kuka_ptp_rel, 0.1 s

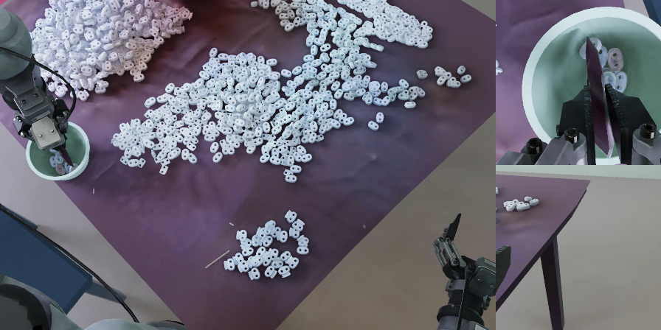R joints -79 77 31 115 12 -22 -5, 534 -204 135, 95 15 -28, 16 -99 -1, 100. L joints 153 -13 -103 -105 2 -21 78, 217 507 87, -12 -8 -99, -92 37 8, 10. Camera 139 11 1098, 24 18 -95, 59 -81 0

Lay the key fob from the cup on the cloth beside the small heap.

L: PTP_REL {A1 2.76, A2 0.08, A3 -4.15, A4 0.46, A5 -4.99, A6 2.97, A7 2.28}
L: GRIP(0.0)
